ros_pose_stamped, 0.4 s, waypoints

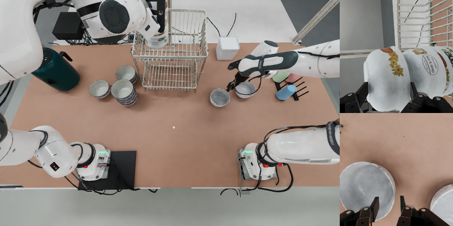R 439 -403 108, -11 17 -98, 50 -84 -20, 39. L 593 105 558, 88 -14 -46, -45 7 -89, 73. Camera -55 18 936, 36 1 -93, -1 -100 -2
right_pose: {position: {x: 0.4389, y: -0.4028, z: 0.1084}, orientation: {x: -0.959, y: -0.265, z: 0.029, w: 0.097}}
right_gripper: {position: 0.0394}
left_pose: {position: {x: 0.5928, y: 0.1050, z: 0.5581}, orientation: {x: -0.553, y: 0.651, z: -0.397, w: 0.336}}
left_gripper: {position: 0.0730}

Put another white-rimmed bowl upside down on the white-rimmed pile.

right_pose: {position: {x: 0.4393, y: -0.4006, z: 0.0821}, orientation: {x: -0.959, y: -0.266, z: 0.027, w: 0.097}}
right_gripper: {position: 0.0403}
left_pose: {position: {x: 0.5874, y: 0.1076, z: 0.5456}, orientation: {x: -0.544, y: 0.642, z: -0.410, w: 0.352}}
left_gripper: {position: 0.0332}
